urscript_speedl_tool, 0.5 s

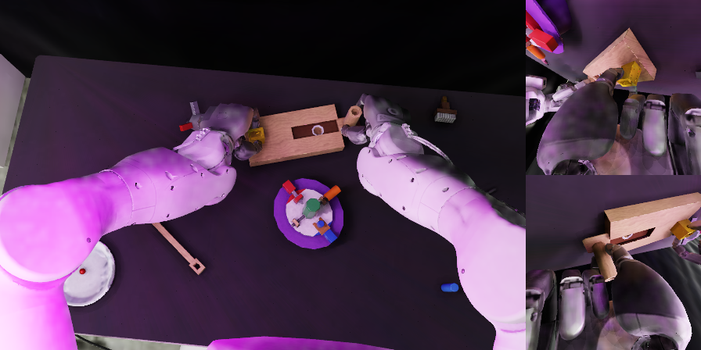R 189 909 360, -28 94 20, -60 0 -80, 24, tips -46 -79 198, -43 -113 198, -24 -78 97, -4 -79 90, 16 -86 80. L -14 898 324, 34 94 7, -19 0 98, 22, tips -43 84 193, -42 116 194, -24 82 99, -5 83 92, 16 87 82. Camera 953, 0 97 26, 100 0 0

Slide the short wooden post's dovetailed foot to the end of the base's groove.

speedl(in_tool([-0.009, 0.008, 0.002, 0.00, 0.00, 0.00]), a=5) # right
rq_move(255) # right
set_thumb([0.000, 0.000, 0.000]) # right
set_index([0.000, 0.000, 0.000]) # right
set_middle([0.000, 0.000, 0.000]) # right
set_ring([0.000, 0.000, 0.000]) # right
set_little([0.000, 0.000, 0.000]) # right
speedl(in_tool([0.000, 0.000, 0.000, 0.00, 0.00, 0.00]), a=5) # left
rq_move(255) # left
set_thumb([0.000, 0.000, 0.000]) # left
set_index([0.000, 0.000, 0.000]) # left
set_middle([0.000, 0.000, 0.000]) # left
set_ring([0.000, 0.000, 0.000]) # left
set_little([0.000, 0.000, 0.000]) # left
